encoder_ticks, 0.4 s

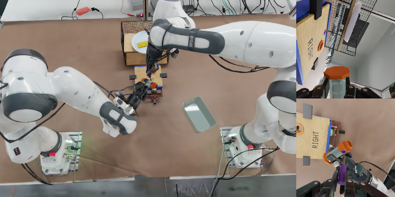R joints 102 12 -53 -108 33 111 115, 293 2 297, -32 23 -92, -93 -23 27, 14. L joints -64 20 -11 -147 139 98 82, 299 11 182, 82 -57 0, 20 28 94, 27. Camera -185 17 1055, 40 -1 -91, -4 -100 -1
3204,2186,1446,824,2428,3313,3359,14,1318,2278,1918,379,3631,3158,2976,27

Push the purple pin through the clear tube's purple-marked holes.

3203,2195,1446,831,2427,3311,3362,0,1318,2278,1918,379,3631,3158,2976,0
